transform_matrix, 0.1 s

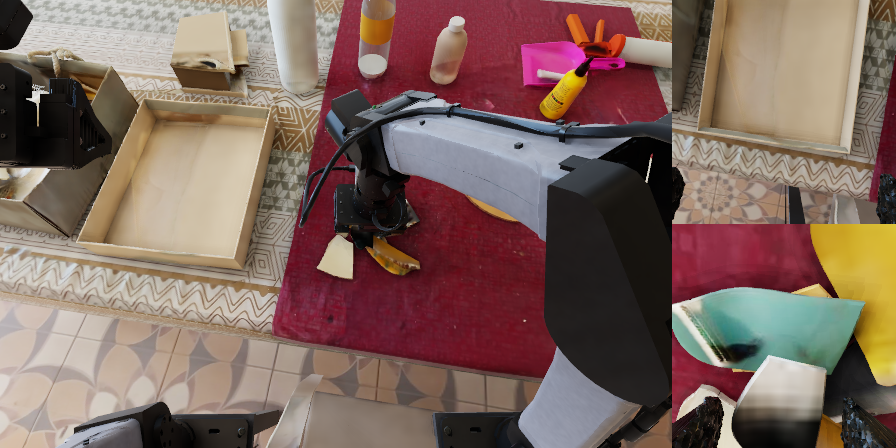R 309 -35 23, -2 8 -100, 1 -100 -8, 59. L 272 272 298, 45 -1 -89, -1 -100 1, 94. Camera 61 10 552, 44 0 -90, -1 -100 0
right matrix: 1.000 0.006 -0.018 0.309 0.007 -0.997 0.076 -0.035 -0.018 -0.076 -0.997 0.023; gripper: 0.059
left matrix: 0.892 -0.013 0.451 0.272 -0.008 -1.000 -0.012 0.272 0.451 0.007 -0.892 0.298; gripper: 0.094

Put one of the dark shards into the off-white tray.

right matrix: 1.000 0.006 -0.020 0.309 0.007 -0.997 0.076 -0.035 -0.019 -0.076 -0.997 0.020; gripper: 0.053
